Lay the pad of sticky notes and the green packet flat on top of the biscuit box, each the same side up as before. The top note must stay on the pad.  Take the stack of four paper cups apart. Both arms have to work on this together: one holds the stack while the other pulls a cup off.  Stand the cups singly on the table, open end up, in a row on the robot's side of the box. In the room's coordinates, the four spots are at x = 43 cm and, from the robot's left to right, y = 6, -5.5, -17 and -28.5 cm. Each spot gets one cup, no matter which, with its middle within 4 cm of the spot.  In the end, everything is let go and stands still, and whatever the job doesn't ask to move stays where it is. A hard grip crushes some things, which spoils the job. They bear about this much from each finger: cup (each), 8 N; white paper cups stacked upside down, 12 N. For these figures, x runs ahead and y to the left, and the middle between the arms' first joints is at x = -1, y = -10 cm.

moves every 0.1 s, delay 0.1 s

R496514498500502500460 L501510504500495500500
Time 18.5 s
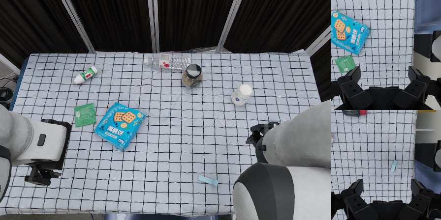C569 R549641268499600500497500400085e546557150 L427642272501600498494498400085e420557155

R493529496500504500460 L502521507500489500500
R490537495500504500460 L503527509500488500500
R491534497501504500467 L503525510500489500500
R491531497501504500476 L502522510501489501500
R491532496500504499485 L502523509501489501500
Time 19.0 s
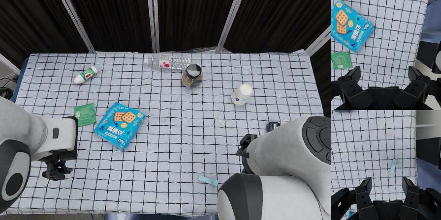C569 R546655266499600500490500401050e546557152 L428652276501600498513498401085e422554162

R490533496500504499494 L503525508500489500500
R490532498500504500500 L503524509500488500500
R491532497500504500500 L502523510500488500500
R491533496501504500500 L503524509501489500500
R490533496501504500500 L502524509501489500500
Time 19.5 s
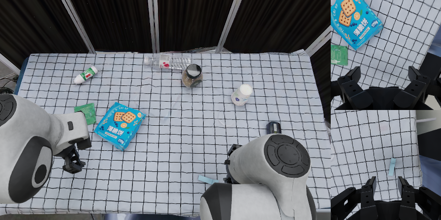C569 R541672263500600499482499402040e545554159 L429665280501600498534498406085e424551173

R491533496500504500500 L502524508500489501500
R491533497500504500500 L503524509500488500500
R490533498500504500500 L503524510500488500500
R490532496501504500500 L502523510500489500500
R491532496501504500500 L502524509500489501500
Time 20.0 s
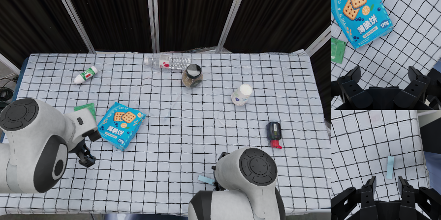C569 R537690261500600499475499403040e544550174 L430678284501600499554498416085e425550186

R491533496500504500500 L503523510501488501500
R491533496500504500500 L502523509501489501500
R494518500 L502525510500488500500
R498504501 L502525510500488500500
R500496501 L502523510500490500500
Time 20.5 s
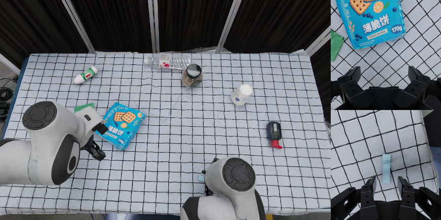C569 R533703259500600500469500405040e543550193 L431690288501600499572499430085e425550201

L501512506501495501500
L500508505500496501500
L501508504500494500500
L502512505500495500500
L501511505501496500500
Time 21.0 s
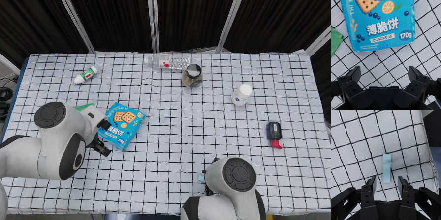C569 R533703259500600500469500405040e543550191 L432697291500600500579499439085e424552210

L501508503500496501500
L500506503500497500500
L500507504500497500500
L500508504500496500500
L501506502
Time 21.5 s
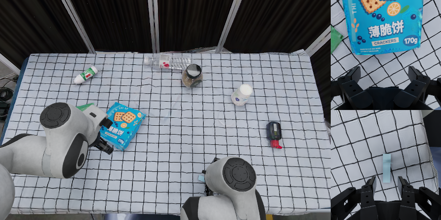C569 R533703259500600500469500405040e543550191 L432701292500600500583500445085e423553215

L501502502
hold
hold
hold
R500513500500501500487 L500515501
R500526500500501500487 L500530501
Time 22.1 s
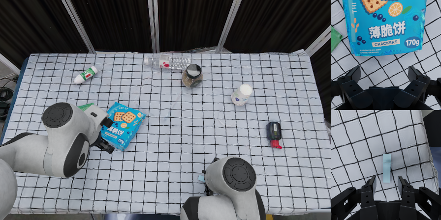C569 R533703259500600500469500405038e543550193 L432703293500600500584500446085e423554218

R500526500500500500490 L500531501
R501518502 L500523503
R501513502 L501515504
R500512500 L503513503
R501510500 L503510504
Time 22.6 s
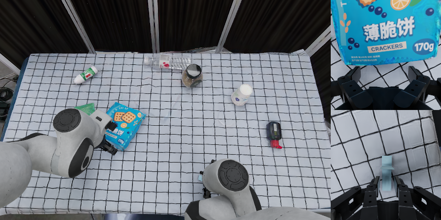C569 R533714259500600500468500405027e544553209 L432715293500600500584500446085e422559229

R500503502 L501501505
R500501500 L502500505
R500502499 L503501503
R501502500 L503501504
R500502500 L503501505
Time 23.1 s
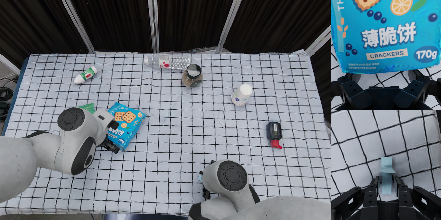C569 R533716259500600500468500405027e544555214 L434716295500600500584500446085e422561232

L503501505
R500501500 L503501505
R501502500 L503501504
R501502500 L503501504
R501501500 L502501503
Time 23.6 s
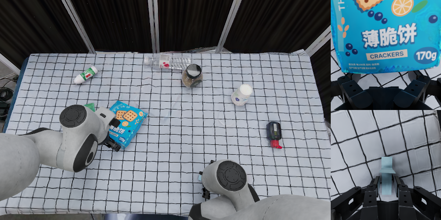C569 R533717259500600500468500405027e544555215 L435716297500600500584500446085e423561233

R501501500 L501501502
R501502500
L498494497
L495487493
L495480491
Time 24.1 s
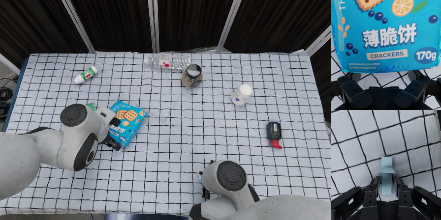C569 R533717259500600500468500405027e544555215 L435715297500600500584500446085e423561232

L497481492
L499486495
L499490496
L498492496
L499492496
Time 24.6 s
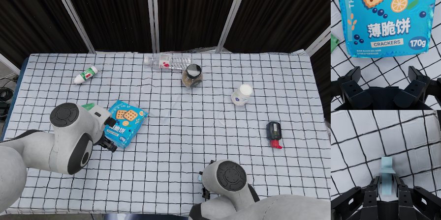C569 R533717259500600500468500405027e544555215 L433707295500600500584500446085e423556223

L500493497
L499492497
L499493497
L499494497
L500498498
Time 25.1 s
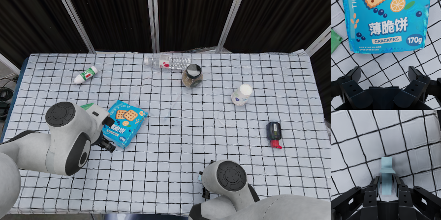C569 R533717259500600500468500405027e544555215 L433704294500600500584500446085e423555220

hold
hold
hold
hold
hold
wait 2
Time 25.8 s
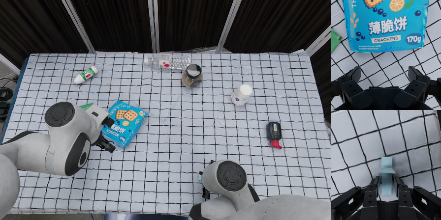C569 R533717259500600500468500405027e544555215 L433703293500600500584500446085e423554219

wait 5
R501501500500500500495 L489497505500508500500
R501500500500500500495 L479495509501516499500
R501499500500500500474 L472494513500518499500
R501498502500500500478 L475496511500518499500
R500498500500500500481 L479497512500518499500
R500499499500500500482 L477498512500518499500
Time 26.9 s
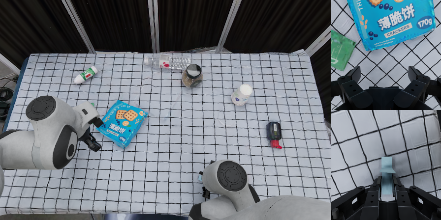C569 R533716259500600500468500405018e544554213 L422701298501600501564500423085e420555219

R498484502500500499482 L478499510499516499500
R495470504500501499482 L482500510499514499500
R495462504 L486501508500512499500
R490468505 L484501508500512499500
R487473509499501501490 L482501508500513499500
